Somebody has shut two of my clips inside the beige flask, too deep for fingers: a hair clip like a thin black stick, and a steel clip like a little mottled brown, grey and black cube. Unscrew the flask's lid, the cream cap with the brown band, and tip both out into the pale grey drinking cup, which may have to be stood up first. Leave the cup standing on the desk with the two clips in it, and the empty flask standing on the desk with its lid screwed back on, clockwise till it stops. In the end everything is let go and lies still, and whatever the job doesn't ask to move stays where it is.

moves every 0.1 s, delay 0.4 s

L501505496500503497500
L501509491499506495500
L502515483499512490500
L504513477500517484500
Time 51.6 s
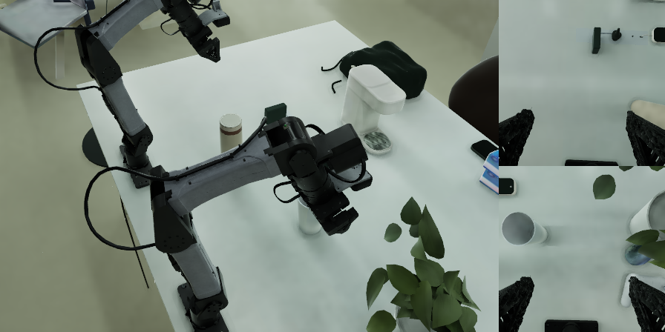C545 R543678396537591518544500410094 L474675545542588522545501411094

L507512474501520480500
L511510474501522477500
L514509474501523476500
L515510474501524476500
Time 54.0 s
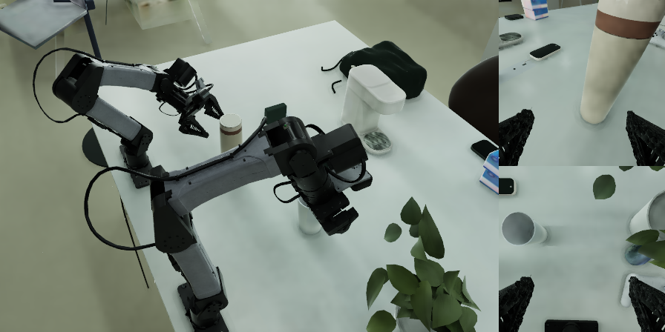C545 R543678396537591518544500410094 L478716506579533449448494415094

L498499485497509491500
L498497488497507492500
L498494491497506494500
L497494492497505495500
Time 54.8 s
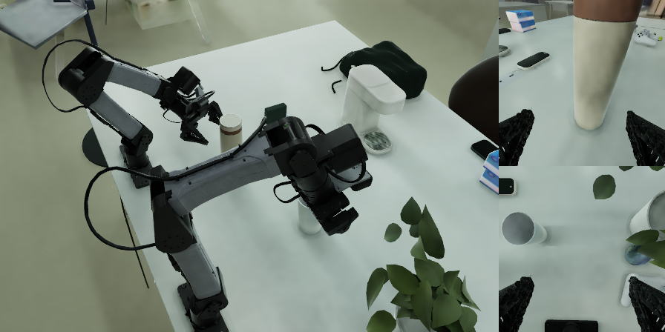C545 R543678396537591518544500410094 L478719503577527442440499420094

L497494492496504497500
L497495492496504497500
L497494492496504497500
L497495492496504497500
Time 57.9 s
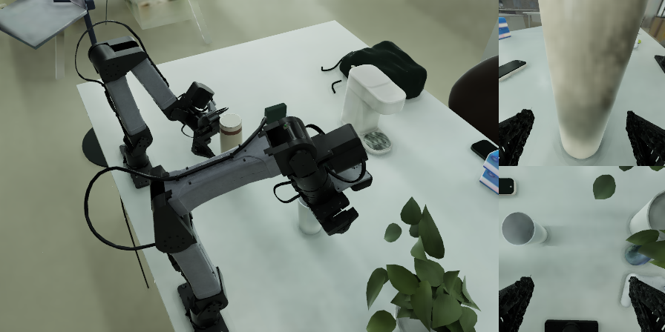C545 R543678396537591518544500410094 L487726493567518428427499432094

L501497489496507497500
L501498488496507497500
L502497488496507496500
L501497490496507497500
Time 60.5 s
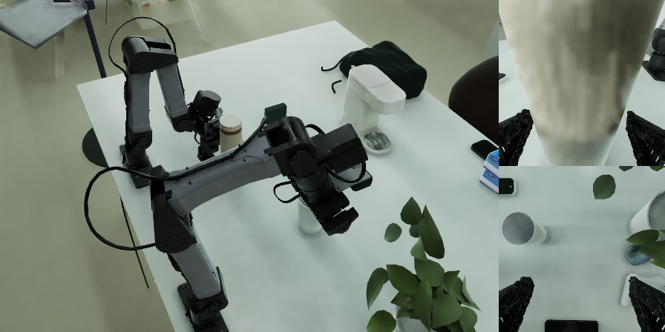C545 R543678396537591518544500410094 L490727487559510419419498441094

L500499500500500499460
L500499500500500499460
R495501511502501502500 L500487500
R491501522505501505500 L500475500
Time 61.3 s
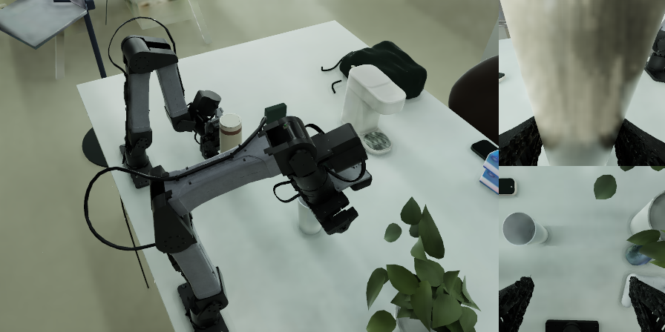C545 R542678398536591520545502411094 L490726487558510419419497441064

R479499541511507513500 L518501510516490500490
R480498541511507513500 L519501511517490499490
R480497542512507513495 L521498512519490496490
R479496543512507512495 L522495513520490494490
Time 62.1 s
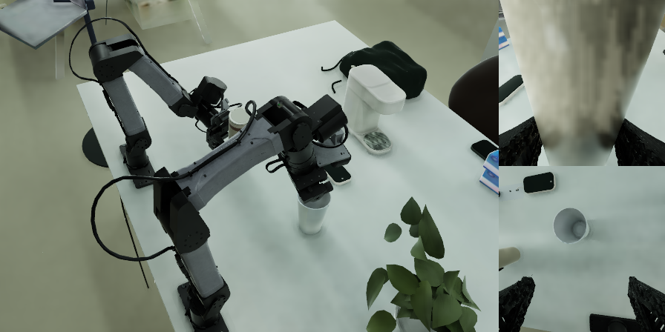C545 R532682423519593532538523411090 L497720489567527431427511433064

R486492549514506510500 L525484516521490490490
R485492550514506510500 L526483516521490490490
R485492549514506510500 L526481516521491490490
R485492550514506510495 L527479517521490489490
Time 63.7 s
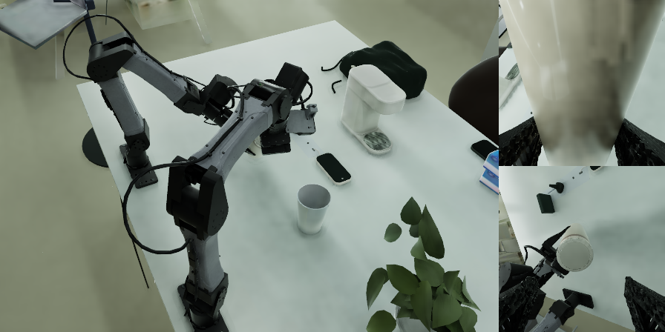C545 R515684463499581558514558419085 L510723495579550465442544432064

R495502515503499503500 L514477506505499490490
R496502512503499503500 L513477506505499490490
R497502509502499502500 L514477506505499490490
R497500508502499502500 L514477506505499490490
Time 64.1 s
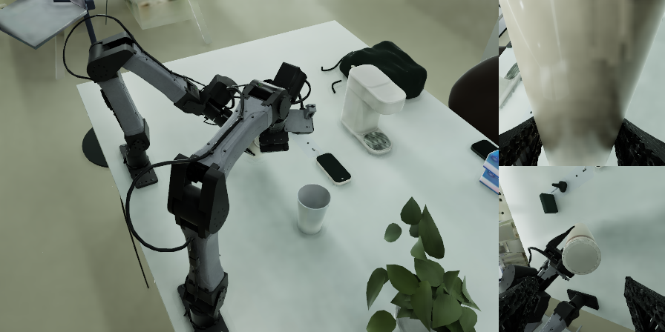C545 R515685467498580560512560421085 L510723495579550465442544432064

R497501507502499502500 L514477506505499490490
R497501507 L514477506505499490490
R497501507 L514477506504499490490
R497501507 L512478505504499491490
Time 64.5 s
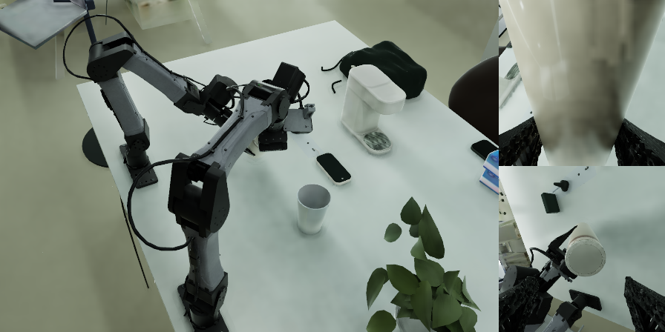C545 R515685468498580560511560421085 L510723495579550465442545432064

R496501507 L510482504503499492490
R497501507 L508485504502499493490
R497501507 L507485503502499493490
R497501507502498502500 L507486503502499493490
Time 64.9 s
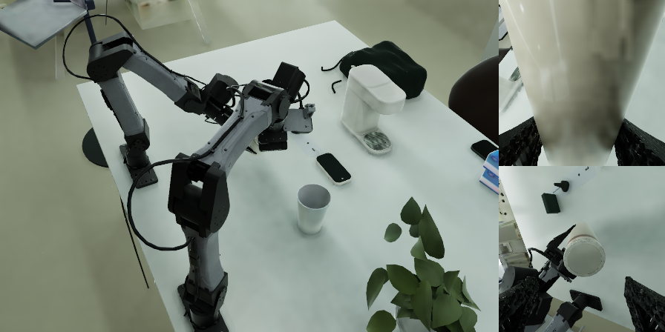C545 R515685468498580561511560421085 L511721496580549466443547433064

R497501507 L507486503502499493490
R497501507 L507486503502499493490
R497501507 L507486503502500494490
R497501506 L507486503502500494490
R498501506 L506487502502500494490
R498501504 L506488502501499495490
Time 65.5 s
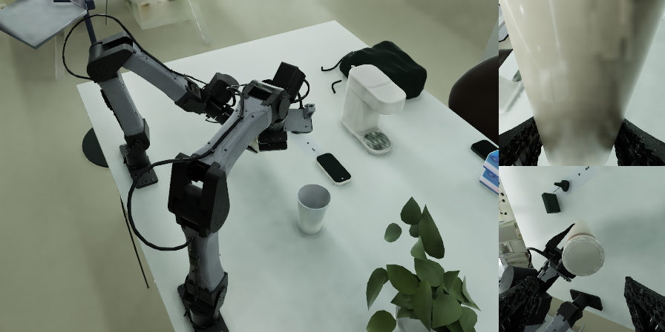C545 R515685468498579561511561421085 L512721496581549466443548433064

R498501503 L505488502501499495490
R498501502 L505488502501499495490
R498501502 L505488502501500495490
R498501502 L505488502501500495490
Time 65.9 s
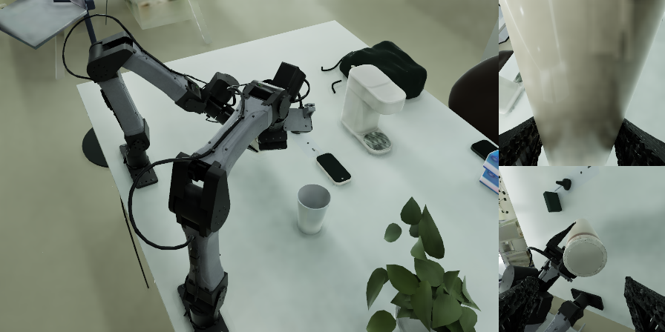C545 R514685469497579562511562422085 L512721496581548467444549433064

R498501502 L505488501501500495490
R498501502 L505488501501500495490
R498501502 L505488502501500495490
R499501501 L505488501501500495490
L505488501501500495490
L505488501501500495490
L505488501501500495490
R501509506 L505488501501500495490
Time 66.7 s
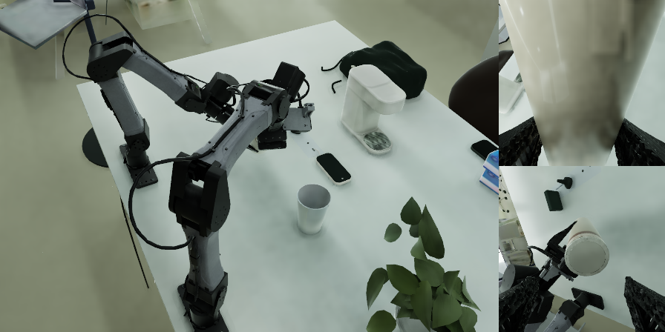C545 R514685469496578562511562422085 L512721496581548467444549433064

R502517512 L505489501501500495490
R502516511 L504490501501500496490
R503514513 L502493501
R503509513 L501495501
R502508513 L501496501
R502510511 L501496501
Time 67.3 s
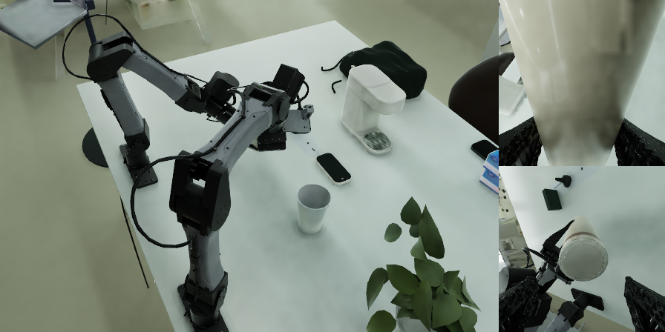C545 R514690471494579561511561421085 L513719497583546467445551433064

R504507508 L500496501
R504505506 L500497501
R504504506 L500497501
R503506506 L500497501
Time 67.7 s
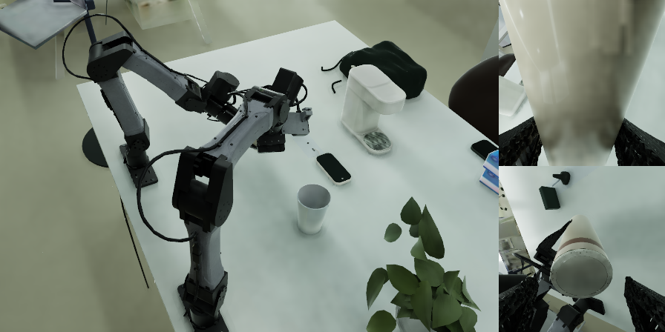C545 R513693475494579562511562422085 L513719497583546467445551434064

R503508506 L500497501
R504508506 L500497501
R505505504 L500497500
R505503502 L500497500
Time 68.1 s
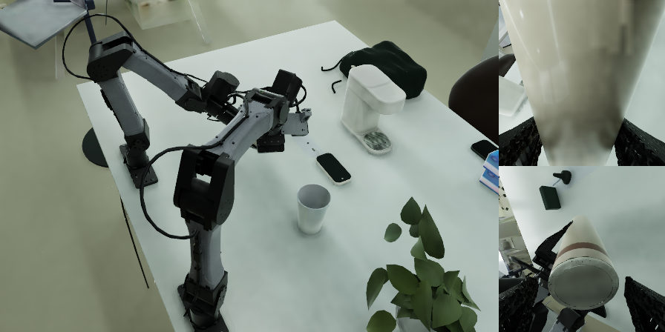C545 R513694477494578562511563423085 L513719497583546467445551434064

R505501500 L500497500
R505501499 L500497500
R504501499 L500497500
R504501499 L500497500
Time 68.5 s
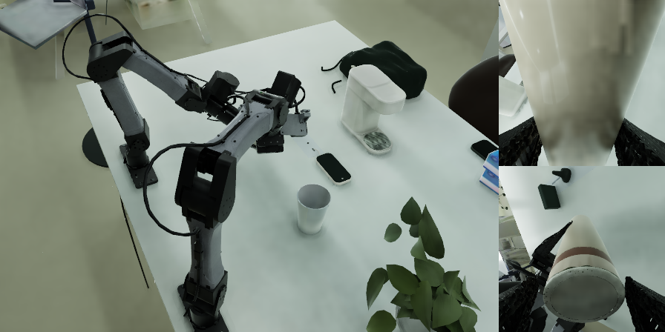C545 R513696479493578562511563423085 L513718497583545467445551434064

R504501499 L500497501
R504501499 L500497500
R504501499 L500498500
R504501499 L500498500
R503501499
R503501499
R502501499
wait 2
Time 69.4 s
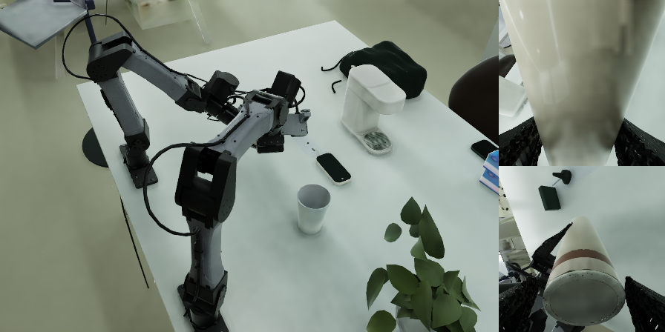C545 R513696479494578562511562423085 L513718497583545467446552434064

hold
hold
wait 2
R501499500500500500460
R500499500500500500460
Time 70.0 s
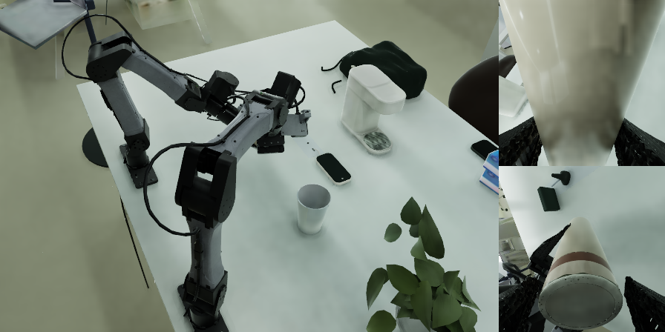C545 R514697479495578562511562422085 L513718497583545467446552434064

R500499500500500500460
R500499500500500500460
R500499500500500500460
R500499500500500500460
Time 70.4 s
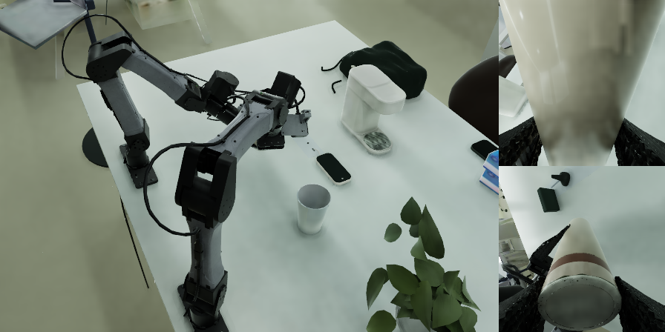C545 R514697479495578562511562422063 L513718497583545467446552434064

R500499500500487489490
R500499500501474479490
R500499500502457464490
R500499499502444453490 L499501498
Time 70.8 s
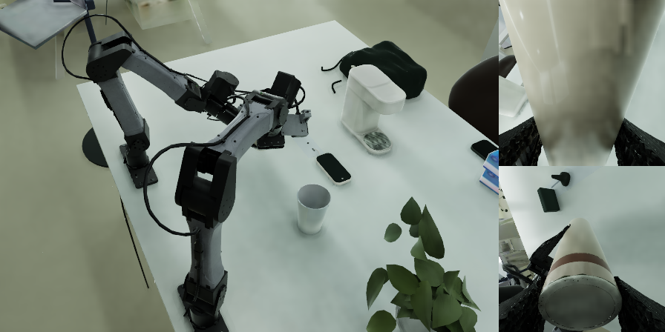C545 R514697479495578562511562422063 L513718497583545467446552434064

R499500498502435447490 L498502497
R498500497501431443490 L497503496498502502490
R498500496501432444490 L497502496498502501490
R498500496501435447490 L497502495498502501490
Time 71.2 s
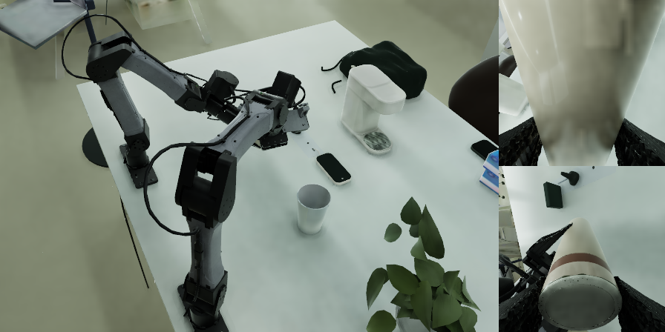C545 R515696480496578563542558430063 L514717498584544470448554434064

R498500497501454462490 L498502495
R498500497500471477490 L498501496
R499500497499484488490 L498501496
R499500497499491494490 L498501497
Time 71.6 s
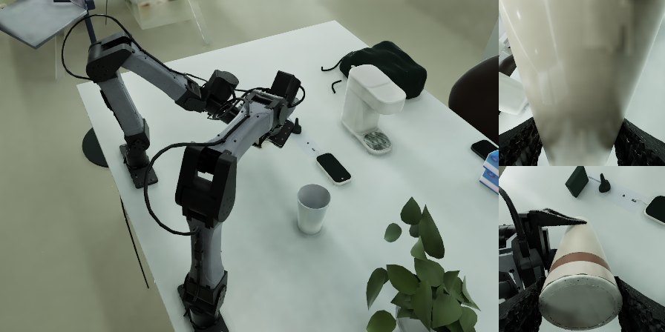C545 R514695481498578563595522476063 L514717498584545470448553434064

R499500496499494497490 L498501497
R499500496499496498490 L498501497
R499500497499497499490 L498501496
R499500497 L498501496
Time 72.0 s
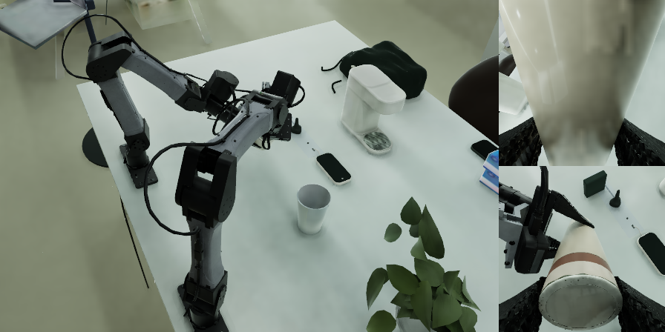C545 R514695481499578563600504498063 L514717498584545469448553433064

R499500496 L498501497
R499500497 L498501497
R499500497 L498501497
R499500496 L498501497
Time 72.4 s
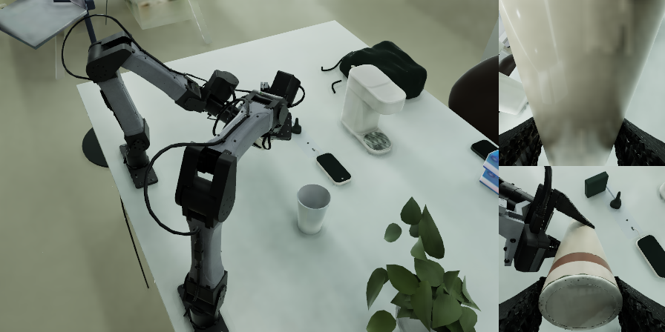C545 R514695481499578563600502499063 L514717498584545469447553433064

R499500496 L498501497
R499500496 L498501496
R499500497 L498501496
R499500496 L498501497
R499500497 L498501497
R499500497 L498501497
R499500497 L498501497
R499500497 L498501497
R499500497 L498501497
R498500497 L499501497
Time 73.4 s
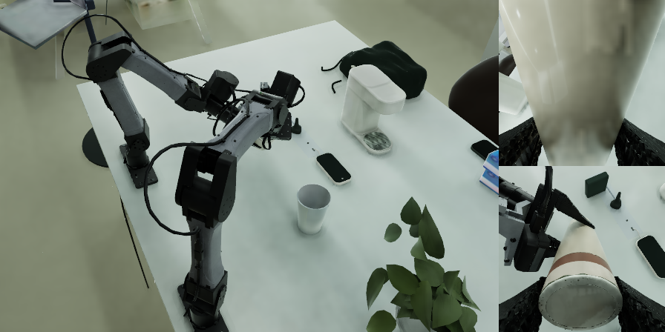C545 R514695481499578563600502500063 L514717498584545469447553433064

R498500497 L499501497
R498500497 L499501498
R498500498 L499501498
R498497495498500500490 L499501498
R498494493498501499490 L499501498
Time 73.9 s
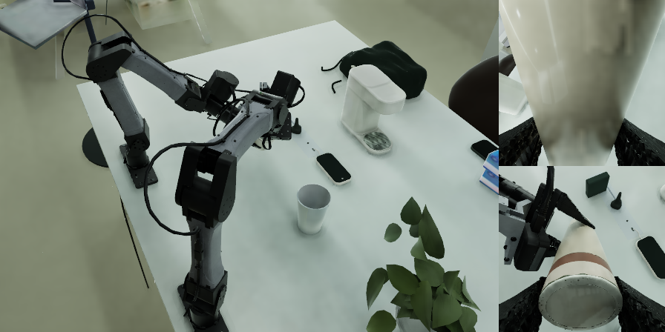C545 R513695481498578563600501501063 L514718498584545469447553433064

R499488488498502498490 L499500498
R500483484498502498490
R500473475498502498490
R499464468
R493462459 L500501503
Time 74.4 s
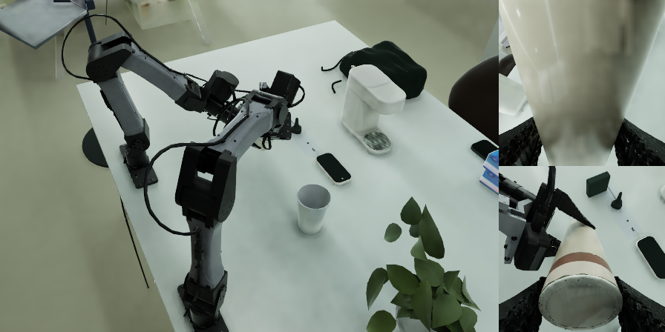C545 R513695480498578562600501501063 L514718497583545468447552433064

R488466454 L501502504502498500490
R484473455 L501503505502497501490
R478482457 L505503503504497502490
R475491457 L509503501507497503490
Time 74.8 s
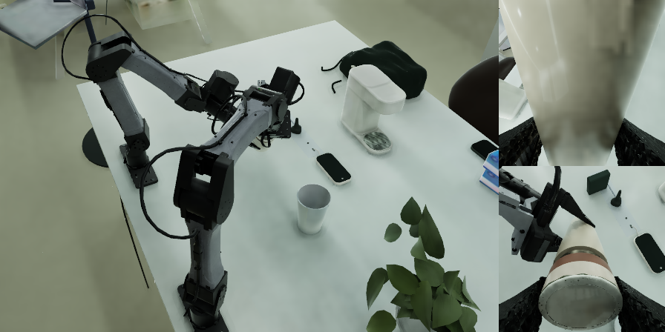C545 R513689475499579561600499502063 L513717496583544465445551434064

R474495457 L514501499509497504490
R473493457 L521499500514495505490
R472491458 L525501501517494507490
R471492459 L526509502519492510490
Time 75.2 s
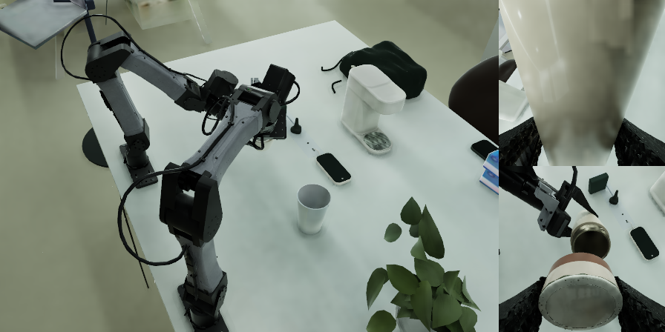C545 R507682463501579561600498501063 L513716494583543464445553435064

R471494459500503502490 L525516504520491513490
R471495459500503502490 L524519506521490514490
R472496459499503503490 L524519507521490513490
R472496458499504503490 L523518508522491512490
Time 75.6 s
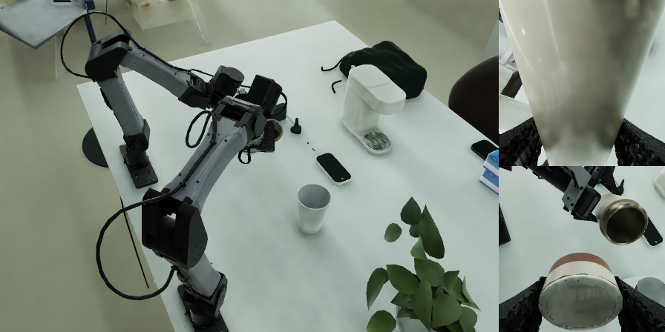C545 R499680450501579561600497502063 L521707489584542466446562443064

R473497458499504503490 L522517508523491512490
R473499458498504503490 L521516508523491512490
R474499458498505503490 L519516509524491512490
R477500460498505503490 L515517510523491511490
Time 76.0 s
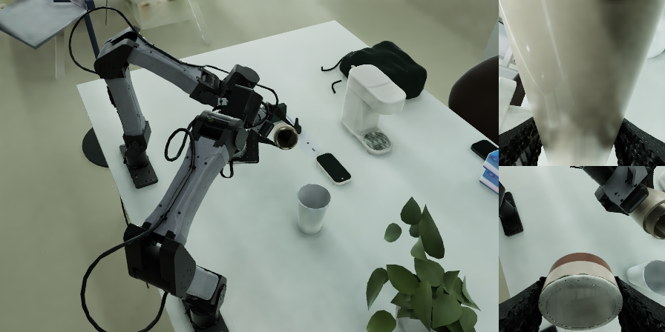C545 R490677439501578563600496503063 L529705484583549474444568453064

R481501464498506503490 L512519512522491511490
R487502470498507502490 L508521514520491511490
R494502480498507502490 L509518513523491511490
R501502488499508502490 L510516513525491511490
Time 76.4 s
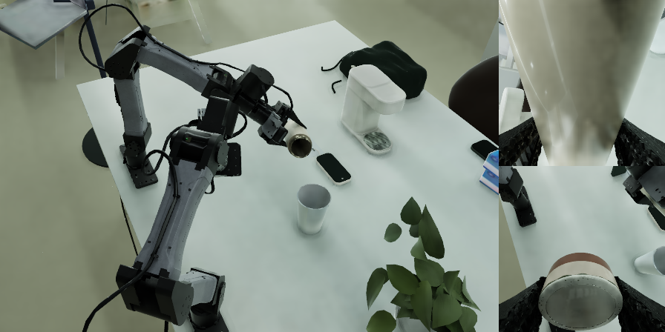C545 R480675427499578563600497506063 L536702481582555483443574464064

R505501495499508502490 L508515513523491510490
R505499497500507501490 L505516514526491509490
R504499498501505501490 L502517517527491510490
R503498499501505501490 L501518517525491509490
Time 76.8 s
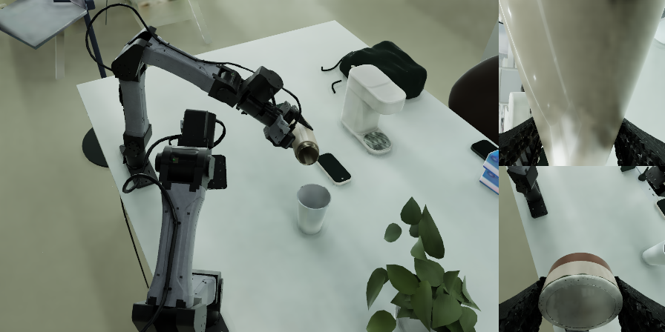C545 R475675420498579562600498506063 L540701478580559491441576474064

R503498499502504501490 L500516517527491509490
R503498499502504501490 L498514518530491509490
R503498499502504501490 L499512518533491509490
R502498499502504501490 L498510518535491509490
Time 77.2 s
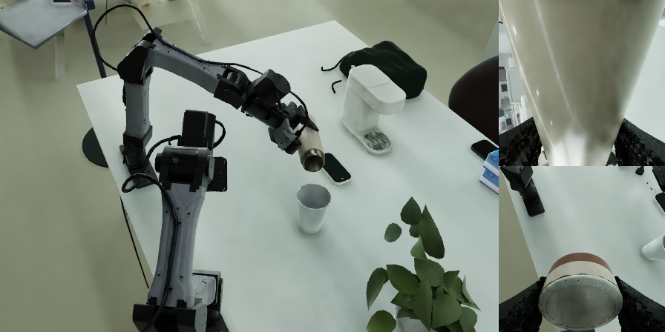C545 R476675419499579561600498504063 L542700476580560501440579486064

R502498499502504501490 L497513520529491508490
R502498499502504501490 L496515522523491508490
R503498499502504501490 L496517524517491508490
R503498499502504501490 L497517523514491507490
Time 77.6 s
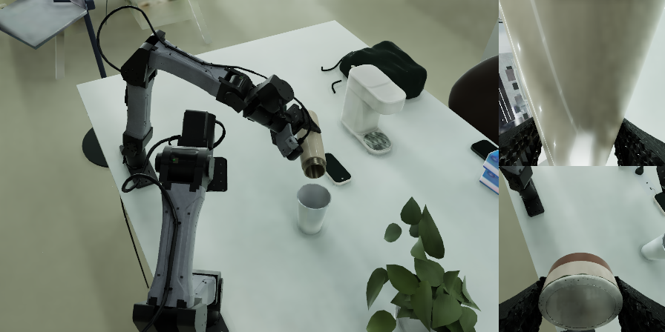C545 R476675419500579561600498504063 L543698475579560513440580502064

R502498499502504501490 L498516520513491507490
R501498499502503501490 L498516519512491506490
R502498499502503501490 L498516519512491506490
R502498499502504501490 L498516519512491506490
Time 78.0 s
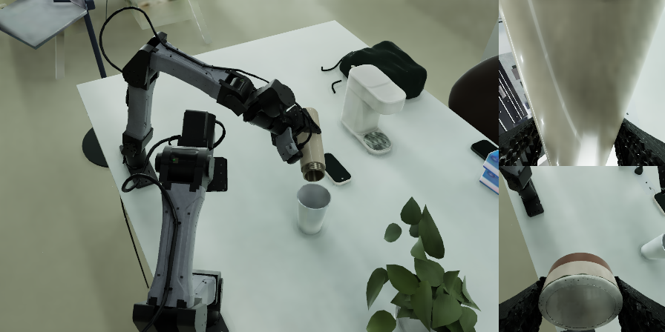C545 R476675419500579561600498503063 L542698475579559518439579509064

R502498499502503501490 L498516519511492506490
R502498499502503501490 L498516519511492506490
R502498499502504501490 L498516518511492506490
R501498499502503501490 L498516518511492506490
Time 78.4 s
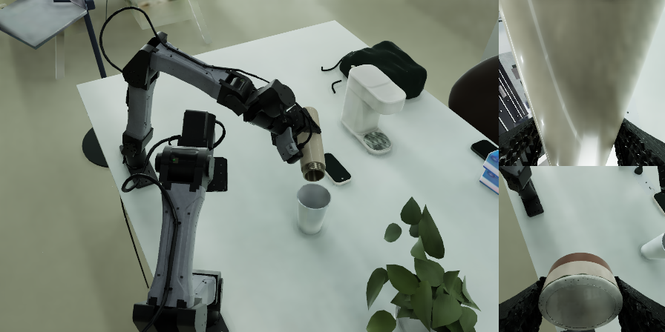C545 R476675419500579561600498503063 L542698475579559519439579509064

R501498499502503501490 L498516518511492506490
R502498499502504501490 L498516518511492506490
R502498499502504501490 L498516518511492506490
R502498499502504501490 L498516518511492506490
R502498499502503501490 L497515517510492506490
R502498499502503501490 L496509515508493504490
R501498499502503501490 L497502512506494501490
R501498499502502501490 L498496510505495500490
R501498499502502501490 L499496509504496499490
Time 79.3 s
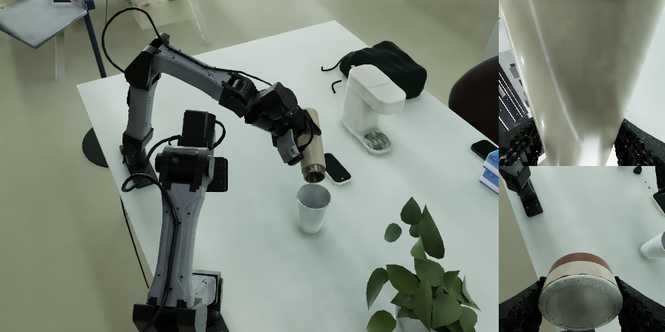C545 R476675419501579561600498502063 L542702477576561523435576511064

R501498499 L499496509504496499490
R500498499 L499498509504496499490
R500498499 L499498509504496499490
R500498499 L499498509504496499490
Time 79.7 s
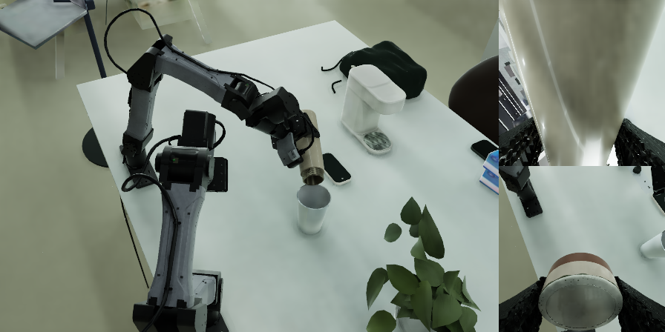C545 R476675419501579561600498502063 L542703478574562526434574512064

R500498499 L500495507509496500490
R500498499 L502493505514496500490
R500498500 L502491501518496501490
L500492497520497502490
L497492497521497503490
L496492499522497503490
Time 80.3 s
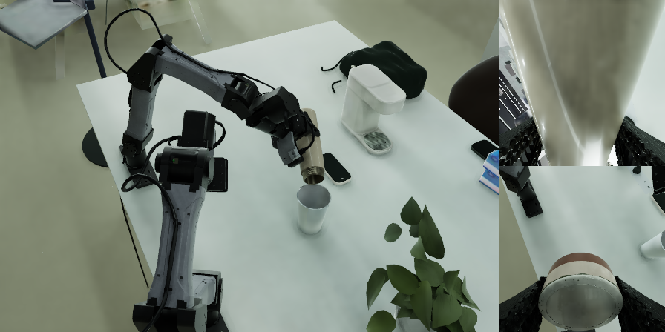C545 R476675419501579562600498502063 L543702479574560529434574514064

L496491500522497503490
L495491499523496503490
L495490497523496503490
L495491496523496503490
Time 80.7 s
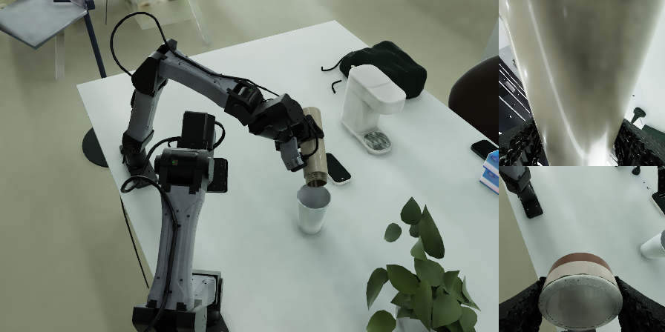C545 R476675419501579562600498501063 L544699474575555537434571526064

L494491496523496503490
L494491497524496503490
L494492496525495504490
L494492494525495504490
